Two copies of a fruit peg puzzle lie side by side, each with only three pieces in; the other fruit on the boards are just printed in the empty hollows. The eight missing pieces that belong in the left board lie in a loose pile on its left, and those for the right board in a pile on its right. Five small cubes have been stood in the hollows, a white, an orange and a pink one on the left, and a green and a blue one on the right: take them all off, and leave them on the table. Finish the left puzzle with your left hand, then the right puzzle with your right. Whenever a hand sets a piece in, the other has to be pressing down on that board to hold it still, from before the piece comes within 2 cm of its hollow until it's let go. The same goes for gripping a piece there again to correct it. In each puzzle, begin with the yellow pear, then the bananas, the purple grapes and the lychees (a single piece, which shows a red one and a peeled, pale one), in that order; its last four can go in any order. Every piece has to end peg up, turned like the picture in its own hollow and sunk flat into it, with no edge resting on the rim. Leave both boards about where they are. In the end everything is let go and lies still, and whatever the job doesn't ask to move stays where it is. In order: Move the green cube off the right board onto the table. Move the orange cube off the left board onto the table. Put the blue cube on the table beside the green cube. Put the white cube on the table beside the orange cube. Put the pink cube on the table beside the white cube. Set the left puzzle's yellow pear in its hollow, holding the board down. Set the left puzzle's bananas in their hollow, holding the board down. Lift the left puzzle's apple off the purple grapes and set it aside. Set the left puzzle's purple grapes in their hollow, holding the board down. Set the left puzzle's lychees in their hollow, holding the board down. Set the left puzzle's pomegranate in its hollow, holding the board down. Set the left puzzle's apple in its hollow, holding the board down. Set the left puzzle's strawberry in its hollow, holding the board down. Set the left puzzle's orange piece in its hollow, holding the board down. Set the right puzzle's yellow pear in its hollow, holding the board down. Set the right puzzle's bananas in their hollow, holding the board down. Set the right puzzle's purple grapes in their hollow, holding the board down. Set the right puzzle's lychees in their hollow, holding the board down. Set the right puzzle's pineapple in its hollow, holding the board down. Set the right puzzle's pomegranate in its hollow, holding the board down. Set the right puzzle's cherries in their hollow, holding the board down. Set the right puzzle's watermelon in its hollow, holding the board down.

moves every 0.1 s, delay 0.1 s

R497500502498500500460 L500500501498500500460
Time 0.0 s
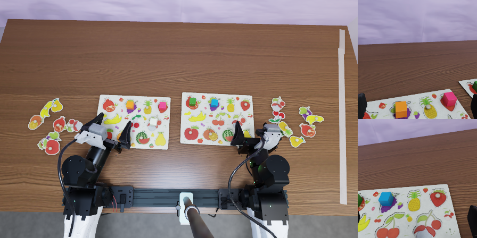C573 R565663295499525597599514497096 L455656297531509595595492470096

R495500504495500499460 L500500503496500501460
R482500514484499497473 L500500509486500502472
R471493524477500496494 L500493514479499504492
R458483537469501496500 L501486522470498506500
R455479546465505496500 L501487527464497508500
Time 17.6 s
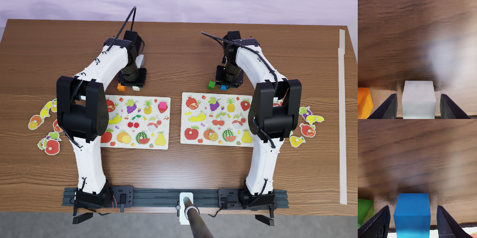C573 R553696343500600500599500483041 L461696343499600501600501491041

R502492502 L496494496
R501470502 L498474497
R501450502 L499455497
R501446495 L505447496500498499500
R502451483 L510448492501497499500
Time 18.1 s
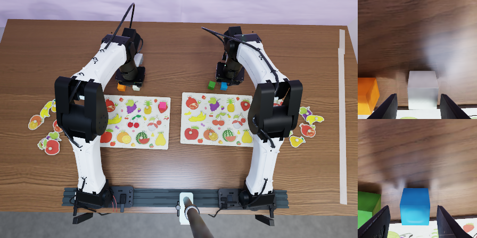C573 R553691345500600501599500484041 L460691342499600499600501490041

R503468468498500500509 L527462474500492499509
R502479463500500500509 L544471463500488499509
R501492471 L563478453501485499505
R500500486503500500500 L571484449502482499500
R499499502505501500500 L561493458503481498500
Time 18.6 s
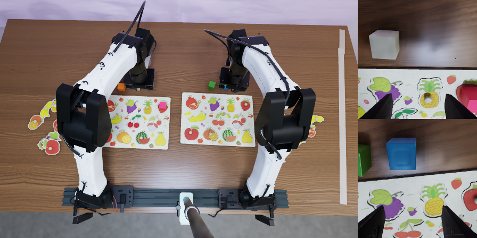C573 R554685333501600495599499484050 L473683331497600496600503497049

R499497505506501500500 L549498470504481498500
R499492506506501500500 L530504486505484497500
R499491504504501500500 L516508496505487497500
R499488503504501500500 L508504500505491496500
R499488503504501500500 L507499502504495496500
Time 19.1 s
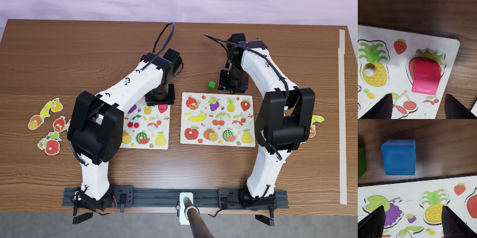C573 R554688333501600496599499484050 L487688320496600495599505511049

R499488503504501500500 L507494503504497496500
R499488503504501500500 L507491503504498497500
R499488502503501501500 L506491501503498497500
R499490502 L505491500502498497500
R499494501 L504491499502498498500
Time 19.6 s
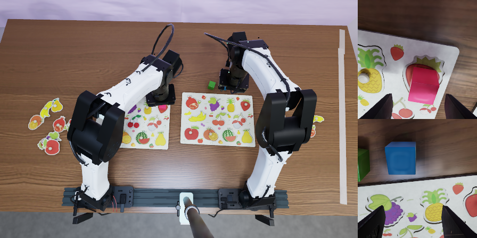C573 R554686334501600499599499484050 L488690321497600498599503513049

L505491498502498498500
L504491499502499498500
L503491500
L503493500
L503497499
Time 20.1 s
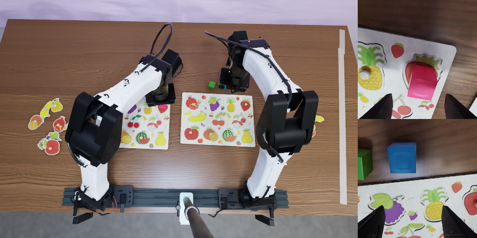C573 R554685334500600500599499483050 L488688321499600499599501515049

L502500499
hold
hold
hold
hold
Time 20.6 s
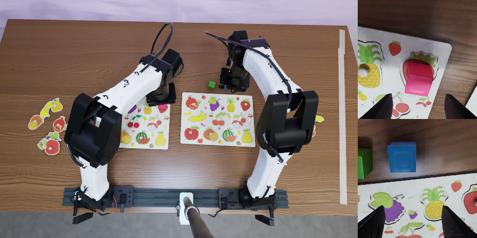C573 R554685334500600500599499483050 L489687321499600500599501515049

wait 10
L499505500499508500500
L499509500499517500500
L499513500499517500500
L500516500499514500500
L500517500499509500500
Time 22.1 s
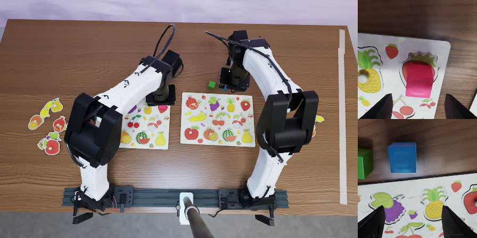C573 R554685334500600500599499483050 L489689320499600500600501504049

L501518501499506500500
L501519501499503500500
L501519501
L501516501
L501514502
